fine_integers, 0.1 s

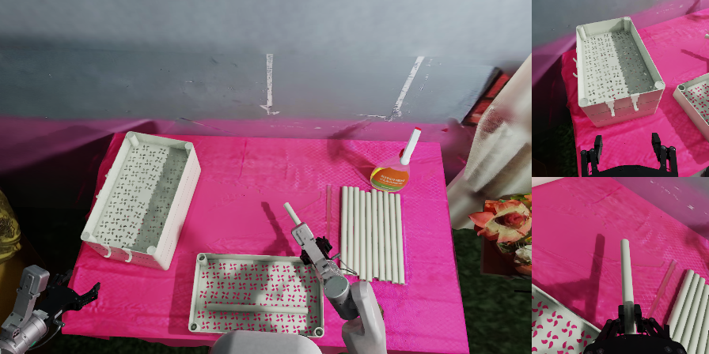R 421 -100 97, 72 24 -66, 52 -81 28, 14. L 251 449 226, 76 -25 -59, -33 -94 -3, 70. Camera 62 1 1177, 46 3 -89, 5 -100 0
42077,-9958,9705,26701,9596,12940,1425,25118,44941,22599,26554,-4755,13476,7000

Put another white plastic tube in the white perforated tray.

39876,-8129,9712,26858,11833,13123,0,25118,44941,22599,26554,-4755,13476,7000
